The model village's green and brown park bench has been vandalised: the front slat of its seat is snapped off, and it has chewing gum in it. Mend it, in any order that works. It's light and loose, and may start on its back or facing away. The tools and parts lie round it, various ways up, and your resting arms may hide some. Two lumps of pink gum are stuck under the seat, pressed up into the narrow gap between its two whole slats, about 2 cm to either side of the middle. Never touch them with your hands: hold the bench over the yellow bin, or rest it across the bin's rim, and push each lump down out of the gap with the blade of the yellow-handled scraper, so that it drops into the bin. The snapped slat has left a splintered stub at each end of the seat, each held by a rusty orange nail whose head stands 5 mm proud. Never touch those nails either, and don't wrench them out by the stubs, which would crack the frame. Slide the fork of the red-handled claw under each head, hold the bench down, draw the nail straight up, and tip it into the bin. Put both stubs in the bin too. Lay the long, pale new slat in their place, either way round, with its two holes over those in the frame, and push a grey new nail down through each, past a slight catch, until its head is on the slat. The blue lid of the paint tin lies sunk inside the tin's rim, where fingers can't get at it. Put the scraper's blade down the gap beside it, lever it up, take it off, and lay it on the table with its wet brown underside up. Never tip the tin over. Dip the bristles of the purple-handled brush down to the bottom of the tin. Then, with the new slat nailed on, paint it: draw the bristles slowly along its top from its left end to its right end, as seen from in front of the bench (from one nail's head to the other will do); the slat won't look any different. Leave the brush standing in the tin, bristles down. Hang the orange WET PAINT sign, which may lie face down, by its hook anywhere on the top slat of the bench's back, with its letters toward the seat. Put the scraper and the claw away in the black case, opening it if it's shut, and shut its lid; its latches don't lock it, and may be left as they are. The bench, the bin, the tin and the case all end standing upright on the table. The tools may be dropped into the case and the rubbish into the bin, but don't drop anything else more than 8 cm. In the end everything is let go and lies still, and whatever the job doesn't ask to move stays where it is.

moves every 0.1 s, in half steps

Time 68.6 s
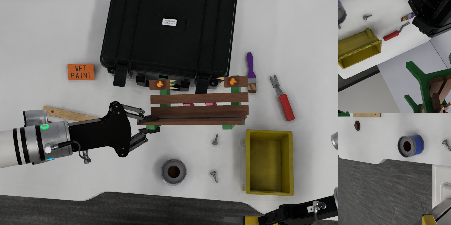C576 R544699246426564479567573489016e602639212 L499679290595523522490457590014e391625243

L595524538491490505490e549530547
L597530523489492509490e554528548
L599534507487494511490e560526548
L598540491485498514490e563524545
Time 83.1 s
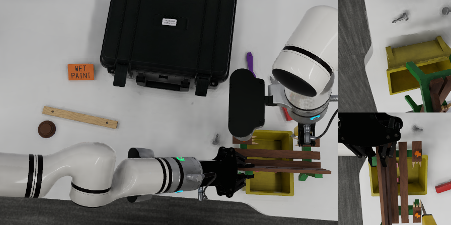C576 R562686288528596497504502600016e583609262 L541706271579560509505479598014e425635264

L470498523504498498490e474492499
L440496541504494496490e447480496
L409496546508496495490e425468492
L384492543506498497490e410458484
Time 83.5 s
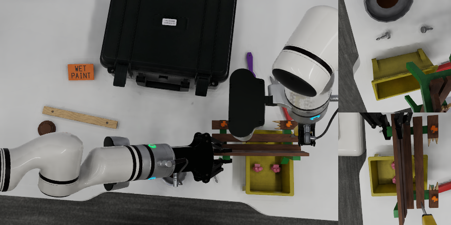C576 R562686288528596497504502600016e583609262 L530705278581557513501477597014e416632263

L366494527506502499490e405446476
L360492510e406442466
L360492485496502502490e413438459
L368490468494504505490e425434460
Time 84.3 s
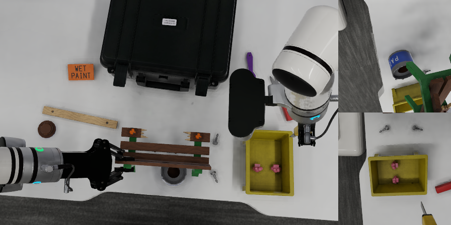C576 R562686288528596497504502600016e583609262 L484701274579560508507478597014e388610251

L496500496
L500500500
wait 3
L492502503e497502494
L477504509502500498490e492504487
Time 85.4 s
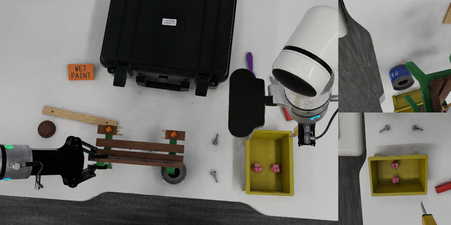C576 R562686288528596497504502600016e583609262 L469704275580559507508477597014e385611245

L409518482496502502490e484502466
L425514478494502503490e489502473
L452510481e492502481
L481502492e497500490
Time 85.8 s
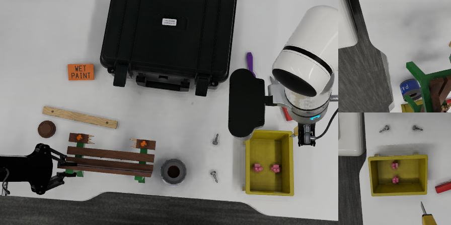C576 R562686288528596497504502600016e583609262 L457706272579561505510479597014e383612240

L496500496
hold
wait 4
L498510502e502508502
L498532504e513530505
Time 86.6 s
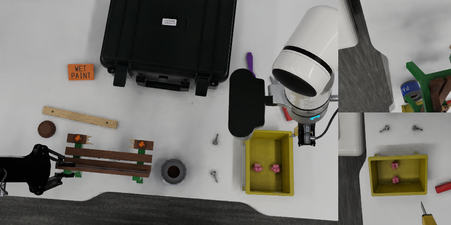C576 R562686288528596497504502600016e583609262 L456708272579561505510479597014e384613239

L502558504e523554508
L506570499e531566507
L508564495e533560504
L509542493e525540503
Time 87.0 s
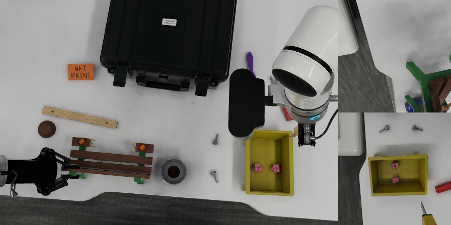C576 R562686288528596497504502600016e583609262 L456720272579561505510479597014e388624240

L508518495e512518503
L506504499
hold
hold
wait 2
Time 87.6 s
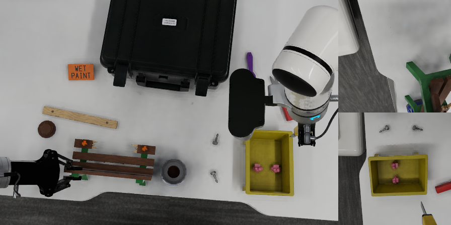C576 R562686288528596497504502600016e583609262 L456722272580560505510479597014e390626241

hold
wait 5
L500500500500500500522
L500500500500500500522
L500500500500500500519
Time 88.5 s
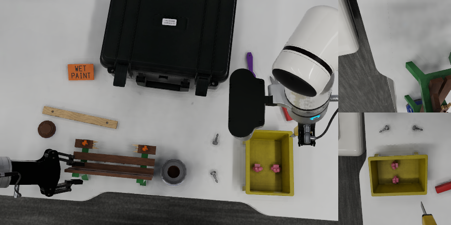C576 R562686288528596497504502600016e583609262 L457722272580560505510479597033e390626241

hold
L494490499
L490480499
L484476500
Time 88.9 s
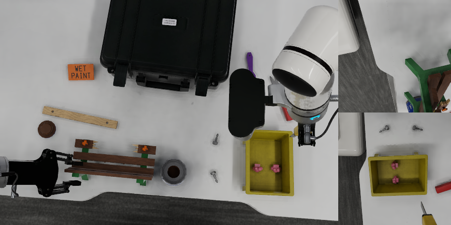C576 R562686288528596497504502600016e583609262 L456719271580560504510479597035e388624240

L484476500
L488486499
L494496501
hold
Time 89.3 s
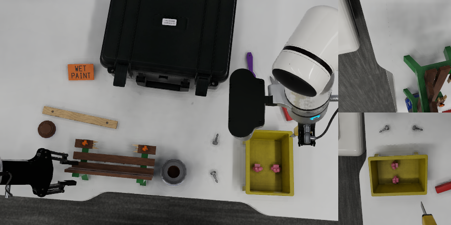C576 R562686288528596497504502600016e583609262 L454717271580560505510479597035e387621240

hold
L500502500e498500496
L510504497498492500500e496502486
L521506492496484498500e493506473
L531504490494478497500e490508461
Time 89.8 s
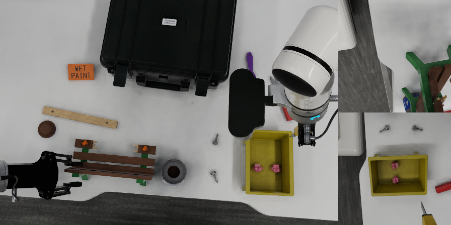C576 R562686288528596497504502600016e583609262 L458717271580560510502481598035e386622236

L536502496494472497500e490510451
L542494499494468497500e490510443
L539484508494464497500e491508435
L532472519496462496500e494506432
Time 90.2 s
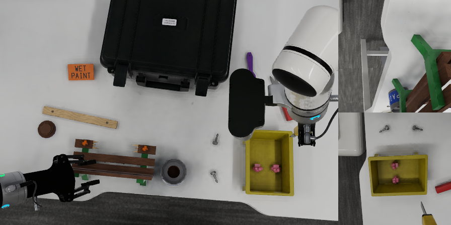C576 R562686288528596497504502600016e583609262 L465715272577559526478486597035e384623224

L523464526498460496500e496504430
L511458531500458496500e498500432
L500454534500458496500e501498436
L490454535500462496500e504496443
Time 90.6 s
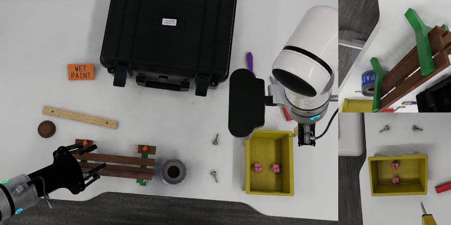C576 R562686288528596497504502600016e583609262 L468707278569557544453488588035e384624212

L485458532502468498500e505494453
L485466524502476498500e504494463
L489478513500484498500e502496480
L494492505500494500500e501498492
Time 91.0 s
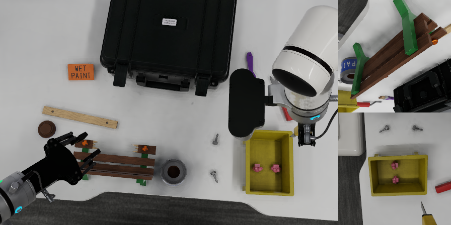C576 R562686288528596497504502600016e583609262 L465700283561556557439488578035e384623205

hold
hold
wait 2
L498502504498498500500e500502502
L499508512498494500500e503510508
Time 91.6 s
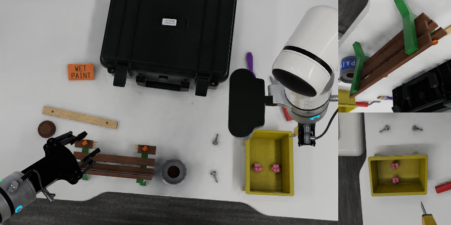C576 R562686288528596497504502600016e583609262 L465700284560556557437489577035e385624206

L501516526498490502500e510522513
L504524540496484502500e515532523
L506528550494480503500e519540530
L508528557496476502500e526546535
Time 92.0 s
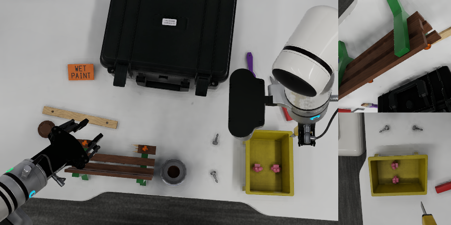C576 R562686288528596497504502600016e583609262 L465706292551559562428490569035e388630210

L511528561494472499500e532550539
L515522563496472500500e539550544
L517518562496468498500e544550547
L523510560498468498500e550548549
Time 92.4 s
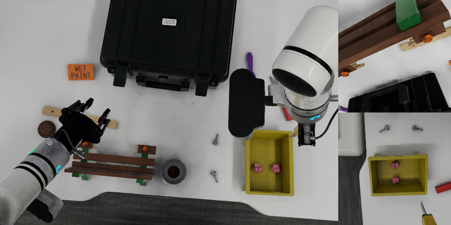C576 R562686288528596497504502600016e583609262 L467710305537561570414494551035e396640219

L526504553500470498500e554544548
L527496547500470496500e555540546
L527490539500470496500e557534544
L528484531501472494500e557528540
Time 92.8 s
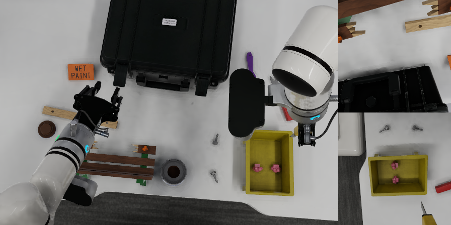C576 R562686288528596497504502600016e583609262 L472710314522561576405497530035e407648227

L527482523503476494500e552522536
L522482518504478496500e548518531
L520482514502482498500e543514523
L515486508502488498500e532510517
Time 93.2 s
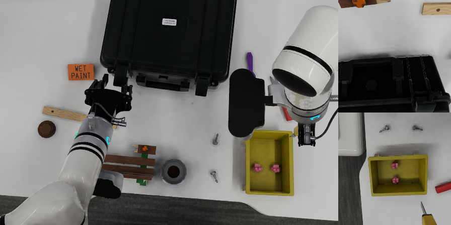C576 R562686288528596497504502600016e583609262 L475707317513559579401499517035e415651233

L509490505502492498500e517504510
L502496502e506502503
hold
hold
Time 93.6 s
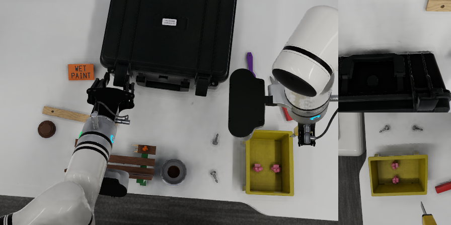C576 R562686288528596497504502600016e583609262 L476705318511559580401500513035e418652234

hold
hold
L500500500500500500514
L500500500500500500514
L500500500500500500509
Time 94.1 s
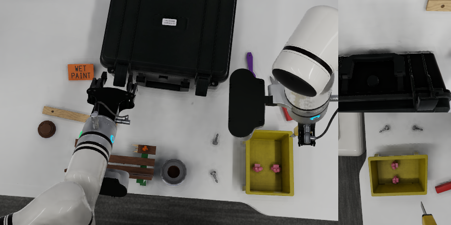C576 R562686288528596497504502600016e583609262 L476705318511559580401500513048e418652234

hold
hold
hold
L503506506e502500502
L504520520e509500509
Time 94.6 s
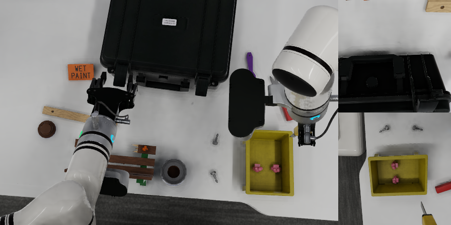C576 R562686288528596497504502600016e583609262 L476706318511559580401500513049e418652234

L508536535e516500518
L509546541e521500522
L508542537e520500520
L505526528e513500513
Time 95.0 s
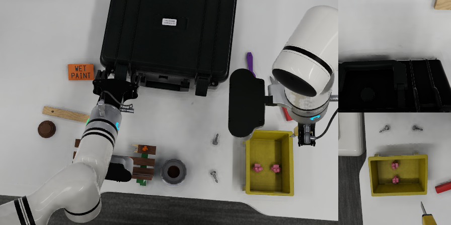C576 R562686288528596497504502600016e583609262 L477715325511559580401500513049e422652238

L503510512e504500504
L504500504
L504498502
hold
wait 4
